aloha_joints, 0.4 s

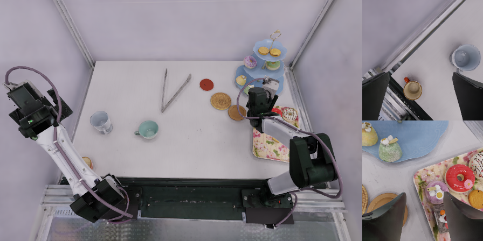R joints 13 85 44 8 38 20, 394 -312 123, 78 -45 -43, -49 -87 3, 48. L joints 42 61 78 -56 -4 -3, 198 497 302, 53 57 -63, 73 -69 -1, 86. Camera -178 14 941, 50 3 -86, 3 -100 -2
[0.726, 1.069, 1.365, -0.980, -0.063, -0.045, 1.00, 0.225, 1.480, 0.767, 0.133, 0.666, 0.344, 0.56]

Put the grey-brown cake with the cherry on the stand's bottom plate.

[0.726, 1.069, 1.365, -0.980, -0.063, -0.045, 1.00, -0.008, 1.205, 0.555, 0.091, 0.204, 0.122, 0.56]
